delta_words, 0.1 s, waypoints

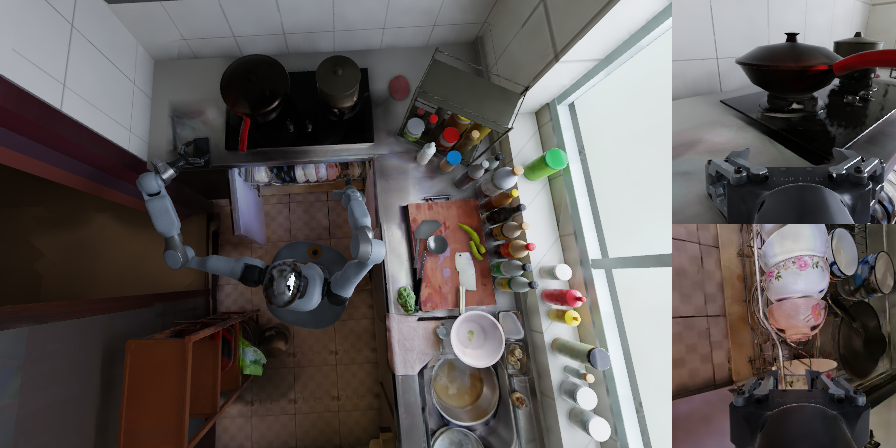R 41 1556 538, -6 80 60, 3 -60 80, 33. L -655 1295 626, 62 29 73, 76 -2 -65, 102. Camera 1366, -1 98 18, 100 1 0

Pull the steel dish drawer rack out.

R left 7 down 62 away 30 tipnear 1 ccw 2 tipright 3 open 1
